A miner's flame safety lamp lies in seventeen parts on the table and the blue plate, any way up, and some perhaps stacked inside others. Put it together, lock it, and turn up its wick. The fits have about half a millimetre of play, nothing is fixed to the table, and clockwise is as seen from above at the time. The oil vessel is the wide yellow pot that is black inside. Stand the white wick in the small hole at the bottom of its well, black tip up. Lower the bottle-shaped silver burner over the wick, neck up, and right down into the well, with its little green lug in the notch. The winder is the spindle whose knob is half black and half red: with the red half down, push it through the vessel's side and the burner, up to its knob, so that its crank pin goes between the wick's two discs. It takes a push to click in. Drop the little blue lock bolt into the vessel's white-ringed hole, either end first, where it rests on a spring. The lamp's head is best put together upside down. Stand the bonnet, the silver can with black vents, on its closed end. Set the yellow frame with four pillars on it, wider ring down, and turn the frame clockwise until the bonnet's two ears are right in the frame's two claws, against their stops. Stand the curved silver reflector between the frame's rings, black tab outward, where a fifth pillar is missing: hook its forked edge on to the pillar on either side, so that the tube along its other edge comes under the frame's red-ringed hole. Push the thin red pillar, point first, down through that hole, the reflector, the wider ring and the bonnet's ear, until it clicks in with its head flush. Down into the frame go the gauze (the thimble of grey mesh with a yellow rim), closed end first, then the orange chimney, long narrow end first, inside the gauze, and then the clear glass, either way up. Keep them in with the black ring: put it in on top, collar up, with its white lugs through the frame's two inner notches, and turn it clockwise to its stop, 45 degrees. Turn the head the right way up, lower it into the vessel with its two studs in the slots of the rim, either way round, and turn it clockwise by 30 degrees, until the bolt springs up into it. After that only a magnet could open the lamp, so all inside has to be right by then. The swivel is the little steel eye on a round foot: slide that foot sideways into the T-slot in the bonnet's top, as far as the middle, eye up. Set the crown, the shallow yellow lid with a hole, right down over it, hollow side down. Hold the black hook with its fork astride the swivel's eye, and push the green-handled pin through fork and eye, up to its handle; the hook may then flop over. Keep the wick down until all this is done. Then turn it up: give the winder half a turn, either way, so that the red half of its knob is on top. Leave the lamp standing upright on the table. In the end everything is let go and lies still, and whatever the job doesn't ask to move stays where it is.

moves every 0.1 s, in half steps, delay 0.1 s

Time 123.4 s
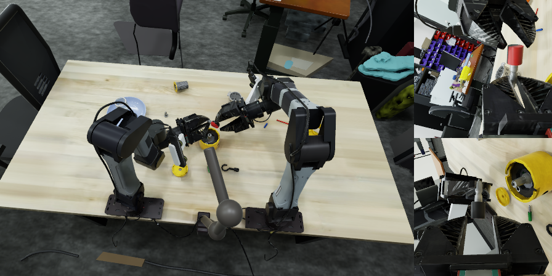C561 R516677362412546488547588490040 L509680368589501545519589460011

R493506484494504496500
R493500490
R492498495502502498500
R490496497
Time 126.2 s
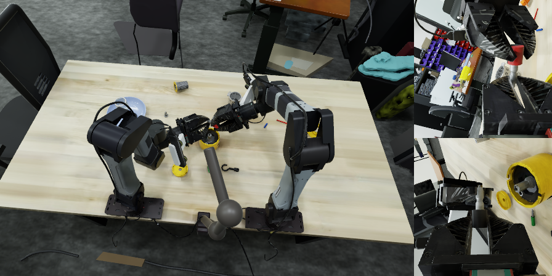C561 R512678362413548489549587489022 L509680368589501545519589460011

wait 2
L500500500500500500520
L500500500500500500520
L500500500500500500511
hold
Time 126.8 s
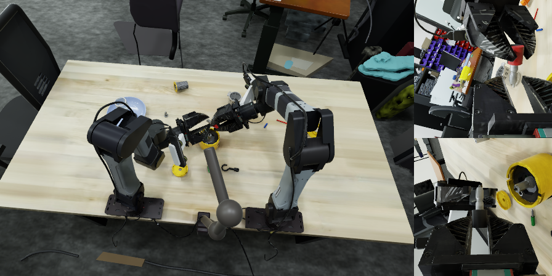C561 R512678362413548489549587489022 L509680368589501545519589460030

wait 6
L498488498504500498500
L498474498508500495500
R514500499512496495500 L473478484506500498500
R528500500525494490500 L446480472504500500500
R530500500527492490500 L441488464
R532502498535488487500 L462492469490506503500
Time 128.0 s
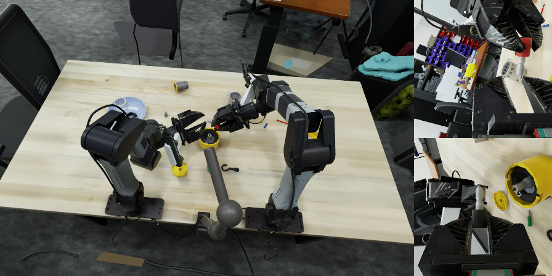C561 R513678361414550490551586495022 L504677368588499548522590462030

R534506497541484483500 L478492480480510503500
R538508495547482480500 L487486485474510502540
R538506493551480478500 L495484490470510500540
R540510493551480478500 L502486494466508501540
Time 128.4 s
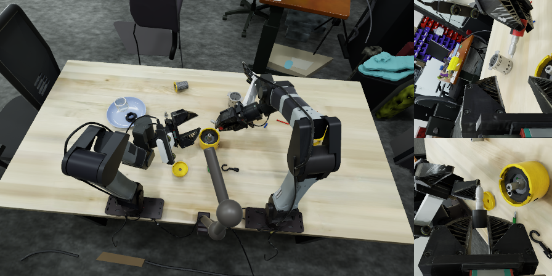C561 R517678360419558494557581516022 L499680366588511545517583447059

R540510495553478478500 L502486496466506501525
R540512497550478476500 L502486498466506501513
R540512497550478476500 L500488500464506499500
R538510497548480476500 L502498502462504499500
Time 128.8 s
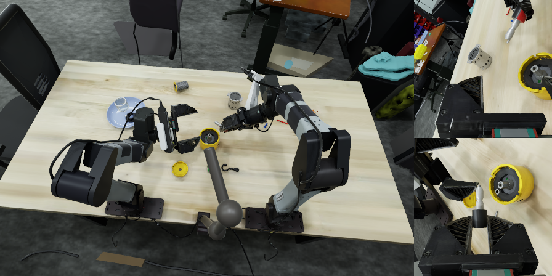C561 R521678358425566502561568541022 L499682365589525539513567427092

R536510497545480479500 L502508502462504499500
R538510497545480479500 L502510502460506501500
R538512497546480476500 L502512502456506501500
R540510495548480476500 L502504504460506501500
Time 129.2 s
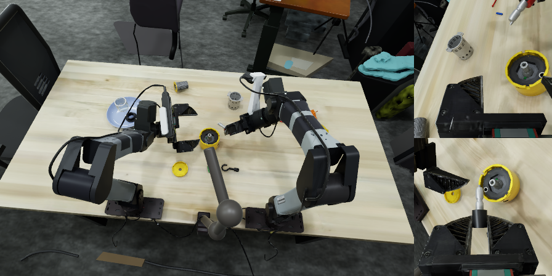C561 R525678356431572511561549562022 L499687365587538530511545411092

R540508495548480476500 L504500504462506499500
R540508495546480475500 L502500504462506499500
R540510497546478475500 L504500504462506499500
R540518497546478475500 L526510504468506498500
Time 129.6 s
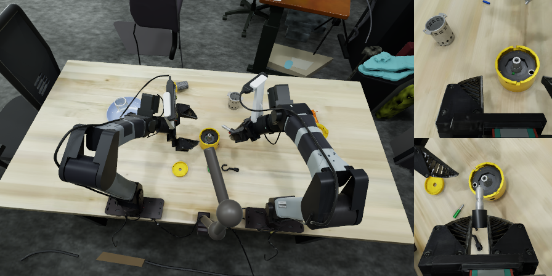C561 R529678354437574523557525578022 L498690366586548517509519402092

R540524497546478475500 L550520502474506498500
R532552496531484480500 L552534492478504498500
R524574498517490485500 L541540489482502497500
R520594497503494488500 L529544488486498497500
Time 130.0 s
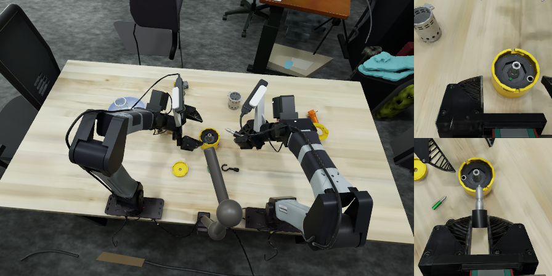C561 R533681353441573534550500587022 L504695366586550509506506400092

R518580497497496490500 L519542483486498497500
R514578499495498492500 L510538473484500499500
R512582501496500494500 L504528476486500501500
R512566497494502496500 L503518480492500501500
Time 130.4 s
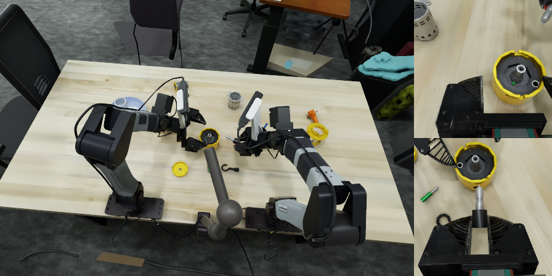C561 R534693353442573535547495588022 L507699367586550508508503400092

R512564493492502497500 L503518480494502500500
R510558499 L503518480494502500500
R510562497494502498500 L503520480494502500500
R512550493492502497500 L503520480492502501500
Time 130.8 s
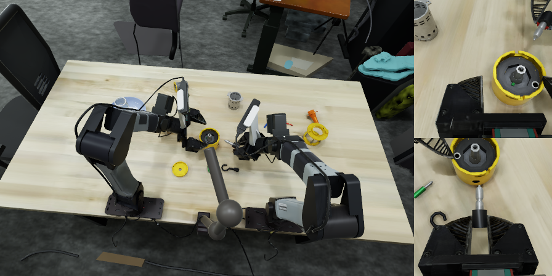C561 R534701353442574535547494588022 L507699367587549508508503400092

R504540498494500498500 L501520480492502501500
R498532504 L499518482494502500500
R494534502496500498500 L499518482494502500500
R494534498 L499518484494502502500
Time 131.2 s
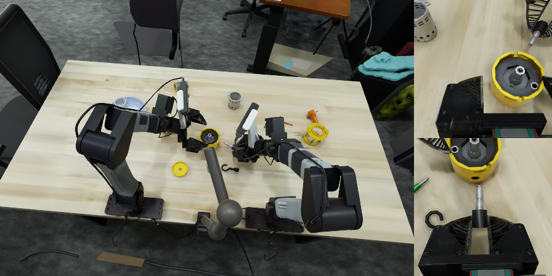C561 R534705353442573536547493588022 L508699366587549508508502400092

R492532497496500498500 L499518488
R492534495 L497516488
R492534495494500498500 L497516490
R494530494492500499500 L496512496
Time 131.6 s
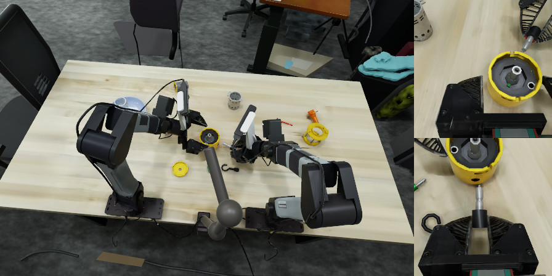C561 R533708354442572537546491588022 L508701364587549506507499400092

R496526494492502499500 L500492506
R500520494492502499500 L502486506
R502520494492502499500 L502486506
R502518494492502499500 L502486506
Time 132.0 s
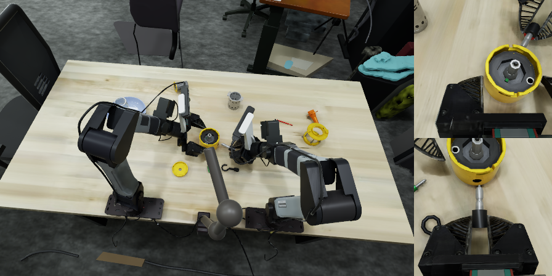C561 R532709354442572537546491589022 L507703364586551505507499400092

R502518494492502499500 L502486506
R502514496494502498500 L502486506
R500508498 L502486506
R500504498 L502486506
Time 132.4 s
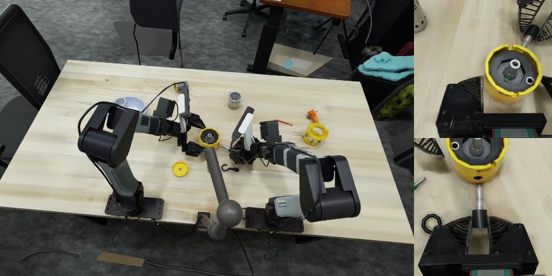C561 R532711353443574536546493588022 L507703363586551505507498400092

L502486506
L502488506
L502490504
L502494502
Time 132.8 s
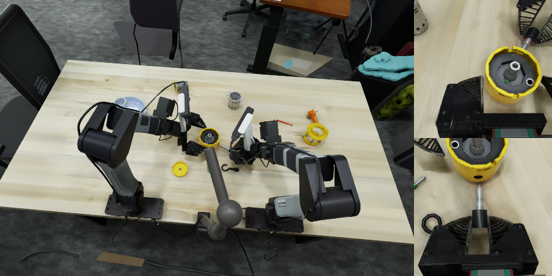C561 R532711353443574535546494588022 L508702364586550505507499400092

hold
hold
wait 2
L506512502
L512522503
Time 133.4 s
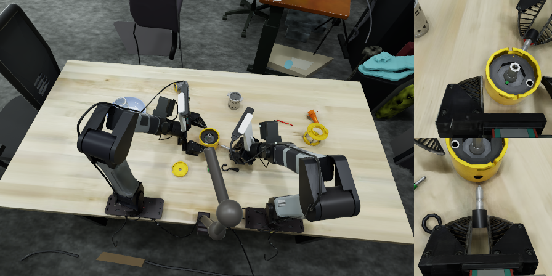C561 R532711353443574535546494588022 L508701364587550506506500400092

L512528501
L512542493490498503500
L507546491488496503500
L505548490488496505500
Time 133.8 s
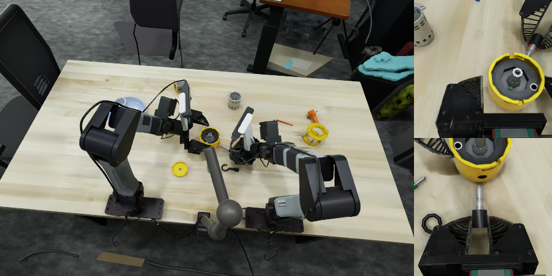C561 R532711353443574535546494588022 L510701366588547507505505400093

L503552486486496507500
L501556484487496509500
L501558484487494509500
L497554484487494509500
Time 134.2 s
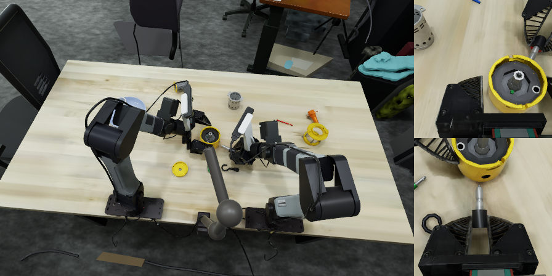C561 R532711353443574535546494588022 L512702367589546507505505400093

L493552482487494509500
L491548481487494509500
L491546481487496509500
L491546483487496509500
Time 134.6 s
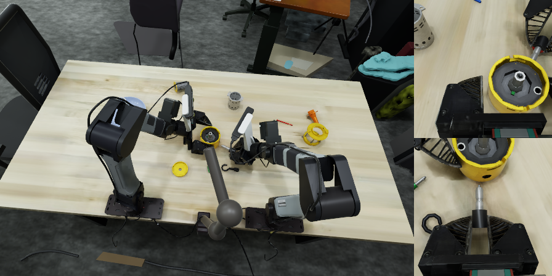C561 R532711353443574535546494588022 L513703367589546508506505400093

L491544483487496509500
L493536482490496507500
L495518490494498504500
L498508496
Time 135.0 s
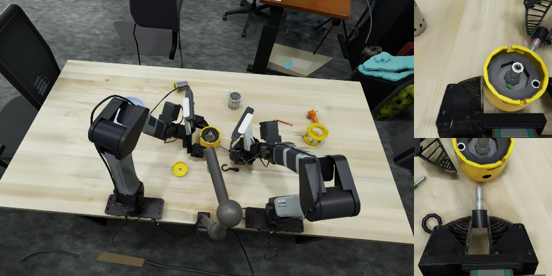C561 R532711353443574535546494588022 L512708365587549507507501400093

L500504498
L500504498
hold
hold
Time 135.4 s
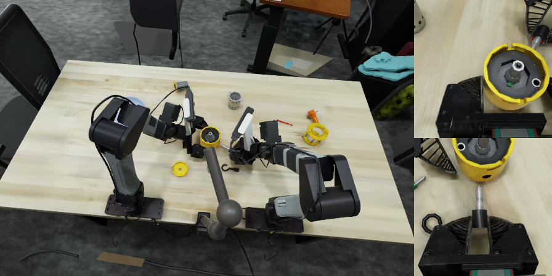C561 R532711353443574535546494588022 L512709365587550507508500400093

L500500498500500500493
L500500500500500500493
L500500498500500500486
L502498498500502500486
L500498498500502498486
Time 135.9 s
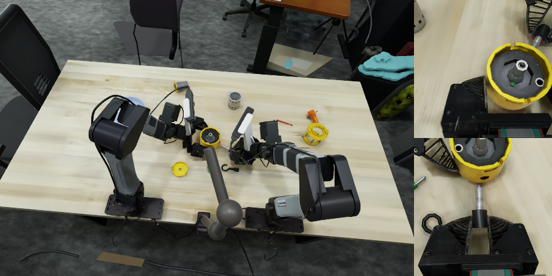C561 R532711353443574535546494588022 L512709365586550507508500400084

L502498498500502498493
R501486514504500504500 L502498498500502498493
R500474526508500505500 L502498498500502498493
R501474534508492501500
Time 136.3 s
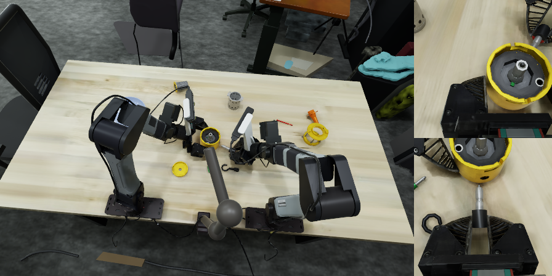C561 R532711353443574535546494588022 L512709365586550507508500400084

R501474540510486499500
R503478540512486497500
R504488528510486495500
R503496516506486496500
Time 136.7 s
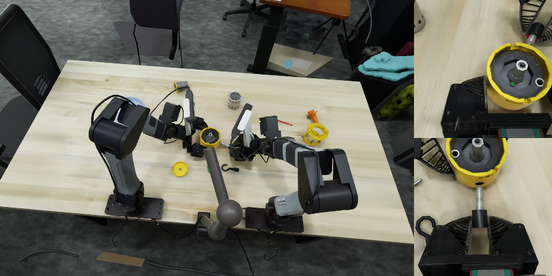C561 R532710356442574533541492591022 L512709365586550507508500400084

R505500514504486496500
R505498514504486496500
R505492518504490498500
R503486520506494500500
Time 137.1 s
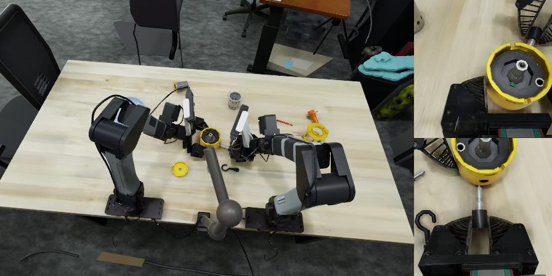C561 R532712355442577528534492594022 L512709364587549506507500400084

R503484520506498502500
R503486518
R503486518
R503486518
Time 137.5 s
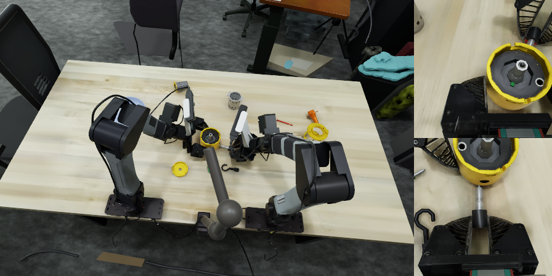C561 R532712356442577527533491594022 L512709364587549506507500400084

R503488516
R501494508
hold
hold
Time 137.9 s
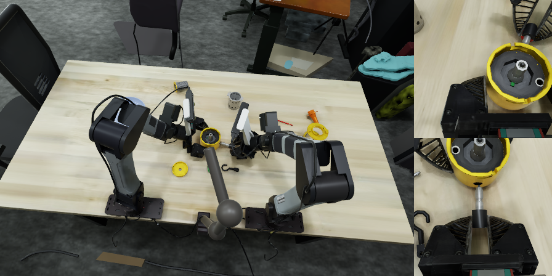C561 R532711358442576529533490594022 L512709364587549506507500400084

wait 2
R500498500
R496498498500498500500
R496498498
R498498498
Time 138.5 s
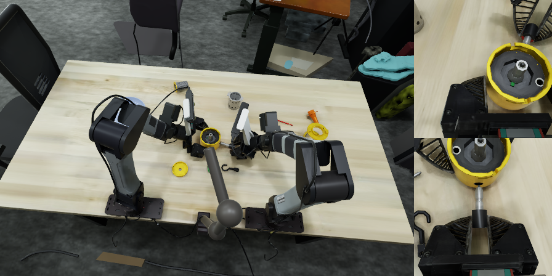C561 R532711358441576528533490594022 L512709364587549506507500400084

hold
hold
hold
hold
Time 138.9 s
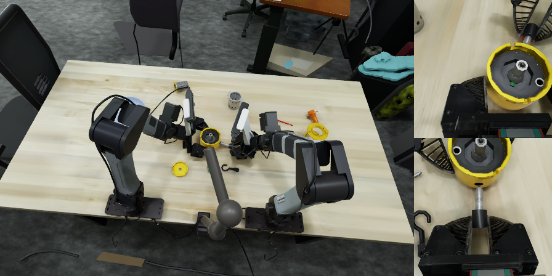C561 R532711357441576528532490594022 L512709364587549506507500400084

hold
R496502502500502498500
R492508505498504498500
R488506507
R484506507
R486502505498502498500
R488500507500502500500
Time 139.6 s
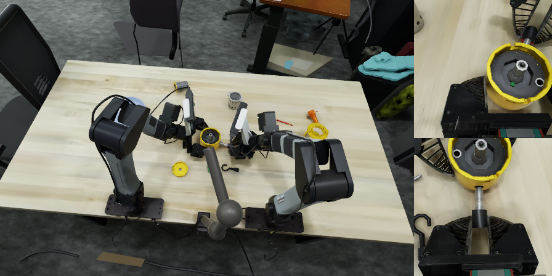C561 R530711358441576528533491594022 L512709364587549506507500400084

R486498507502500500500
R486500505
R488500505
R490500505
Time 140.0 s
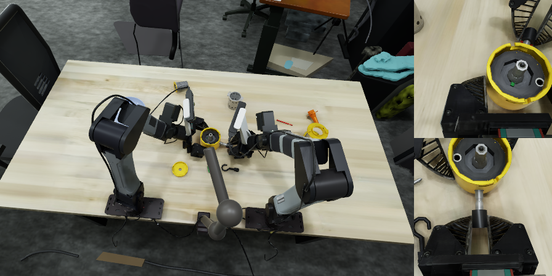C561 R529711358441576528532490594022 L512709364587549506507500400084

R490500505
R492500505
R492500505
R494498502
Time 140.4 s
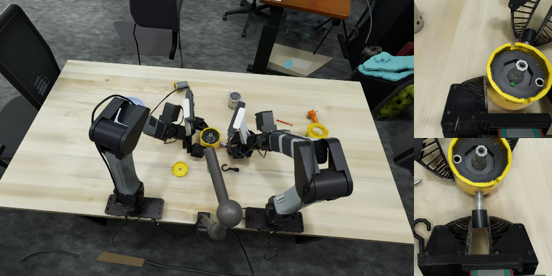C561 R529711358441576528532490594022 L512709364587549506507500400084

hold
hold
hold
hold
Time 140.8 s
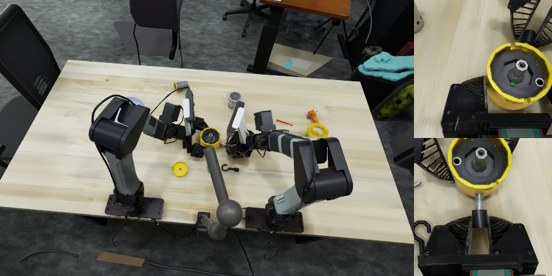C561 R528711359441576528533490594022 L512709364587549506507500400084

L507486510504500498490
L511474517506502494490
R494498502 L511474517506502494490
R486498503 L511476515506502494490
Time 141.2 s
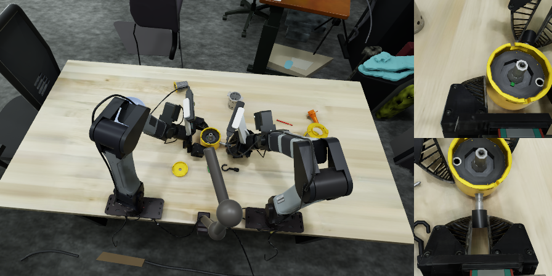C561 R528711359442576529533490594022 L512709365587549506507499400084

R480498501 L511476511506504494490
R478500502 L511476509506504494490
R474498502498498504500 L511474507508504493490
R470496500498496506500 L512472505508506493490
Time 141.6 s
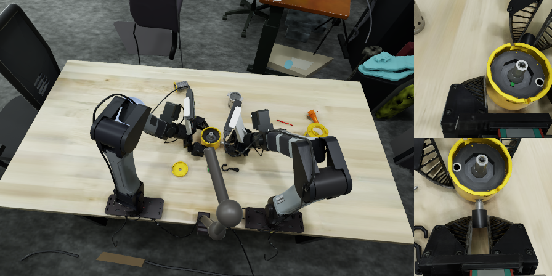C561 R526710360443576530533488594022 L513709365587549505507499400084

R470494500499496508500 L514472503508506493490
R468492500499494508500 L516470501507508491490
R464472499503492514500 L520468495507510489490
R458452499507488520500 L523464488505512488490
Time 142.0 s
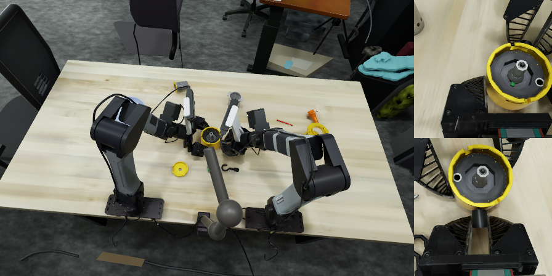C561 R524710361442576530533488594022 L513708365587548505507498400084

R452446498510484521500 L529460480505516486490
R446440496510482523500 L532456474505520484490
R446440496510482523500 L532456474505520484490
R446440496510482525500 L532456476505520484490
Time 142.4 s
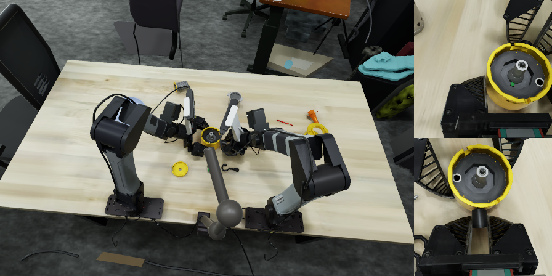C561 R523710361442576530533489594022 L513708365587549505507498400084

R458454495508484521500 L522464478503514486490
R466464495503488518500 L515472481503512490490
R471474494501490516500 L511478483501508492490
R475480494501492514500 L507482485501506492490
R479486494499492512500 L503486486502506494490
R483490493497494510500 L499490488502504496490
R485494493497494508500 L497492488
R490498495496496506500 L495496492502500498490
R496502496498498504500 L494502494502498502490
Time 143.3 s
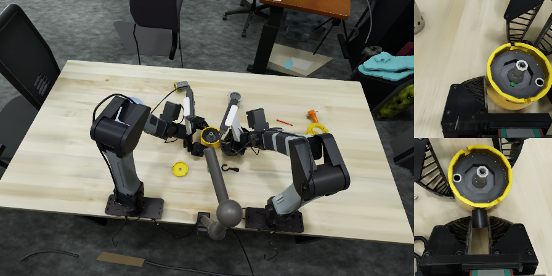C561 R523710361442576530533489594022 L513709365587549505507498400084

R500504496498500500500 L494504496
R500502496 L494502496
L494502496
L494502496
L494502496
L494502496
L496502496
L496502494
L496502494
L496502496
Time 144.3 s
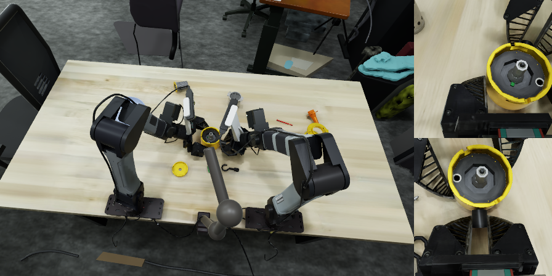C561 R523711361442576529533489594022 L512709365587549505507499400084

L496502496
L498502496
hold
hold
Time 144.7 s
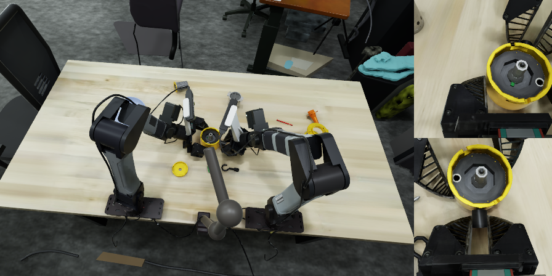C561 R523711361442576529533490594022 L512709365587549506507499400084

hold
R502502502500500500514
R502502502500500500509
hold
